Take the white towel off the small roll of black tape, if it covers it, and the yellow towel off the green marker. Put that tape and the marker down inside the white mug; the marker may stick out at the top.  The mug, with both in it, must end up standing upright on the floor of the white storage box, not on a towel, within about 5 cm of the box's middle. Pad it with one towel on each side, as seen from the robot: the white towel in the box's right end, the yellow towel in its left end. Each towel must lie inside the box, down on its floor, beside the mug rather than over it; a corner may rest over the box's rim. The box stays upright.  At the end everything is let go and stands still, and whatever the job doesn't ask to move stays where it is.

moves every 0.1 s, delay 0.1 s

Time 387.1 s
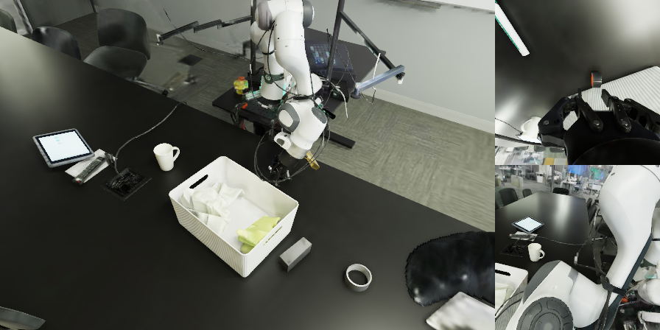C543 R522742476456589491526502403048e534611574

R512506486498496500500
R509506490498497500500
R504504494
R500502498
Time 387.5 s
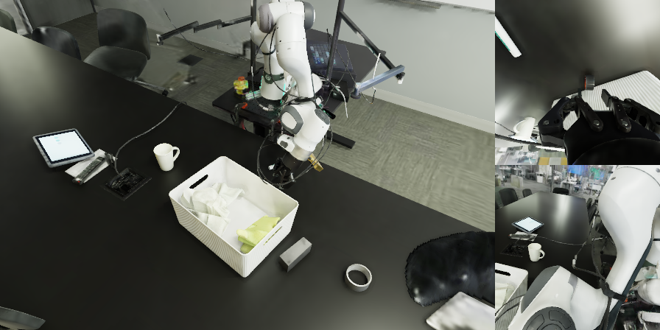C543 R526744472456589487530501404048e535613572

hold
R498498501
R499498501
R499498502
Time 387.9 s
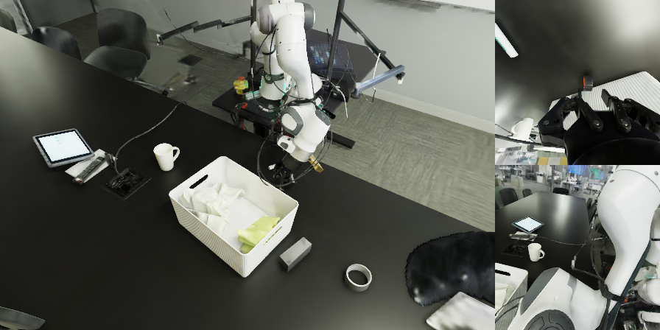C543 R526744471456589486530500405048e535614572

R499498502
R499498502
R499498502
R500499502
R500499502
R500499502
R501499502
R501499502
R501499502
R501499502
R501499502
R501499502
R501499502
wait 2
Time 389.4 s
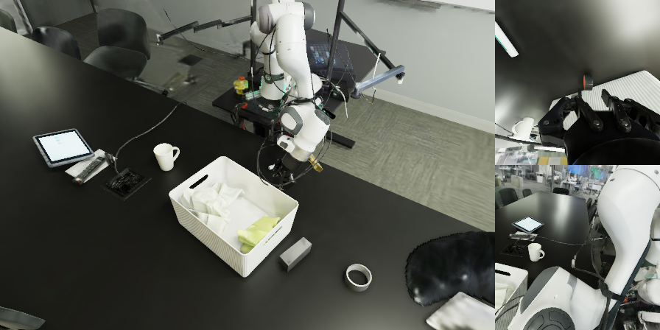C543 R525744472456589486530500405048e535613572

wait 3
R497509499500501500500
R493518498500502500500
R488527497500503500500
R484536494
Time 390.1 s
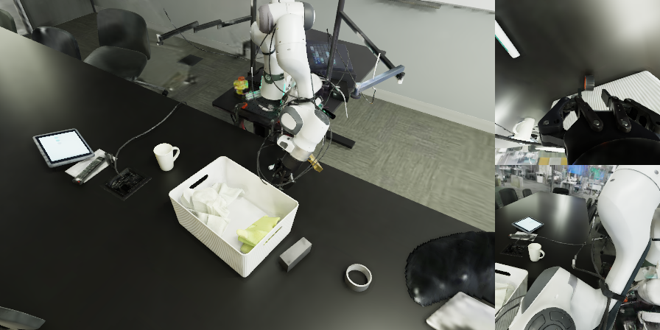C543 R525745473456589487529500404048e535614572

R484535491
R486531488
R491522486
R494514486
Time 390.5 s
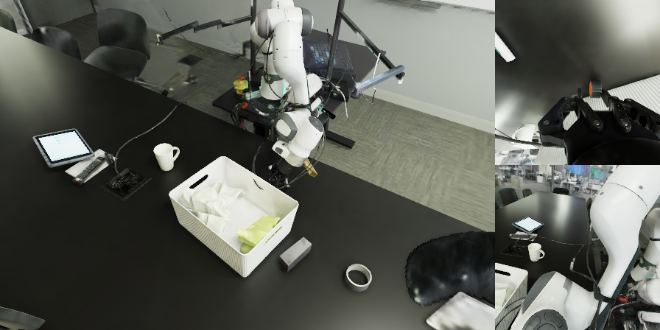C543 R522753474457590489527501404048e534618570

R496508487
R496506488
R496506489
R497506491
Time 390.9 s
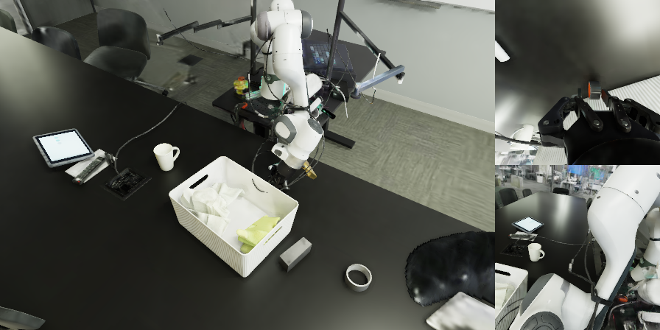C543 R521754472457590488527500404048e534620569

R498506494
R499504497
hold
hold
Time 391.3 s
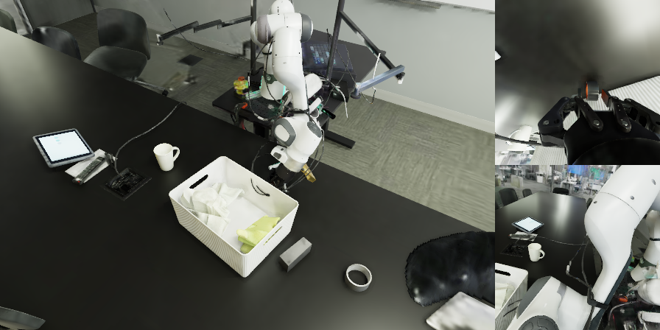C543 R520756471456589488527500404048e534622568

R501497501
R501497501
R500498502
R499498502
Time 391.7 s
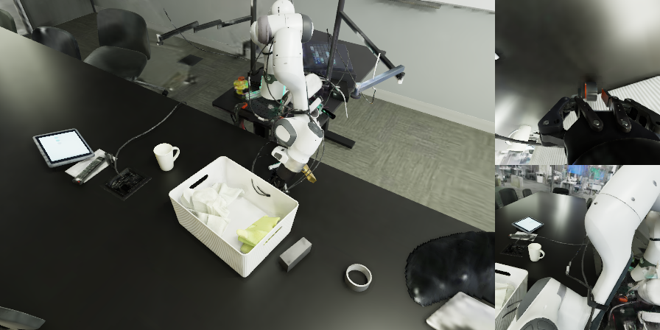C543 R520756470456589487527500404048e534622568

R499498502
R500498502
R500498502
R500498502
R500498502
R500498502
R500498502
R500499503
R500499503
R500500503
R500500503
R500500502
R500500502501501499460
